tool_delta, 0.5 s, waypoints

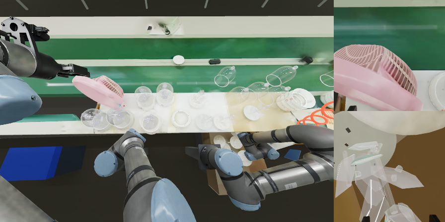R 791 1009 137, 1 72 69, -81 -40 43, 61. L -370 348 277, -2 89 46, 100 1 3, 88. Camera 766, 1 95 32, 100 -1 0

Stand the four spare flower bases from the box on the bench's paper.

R500501506500500500439
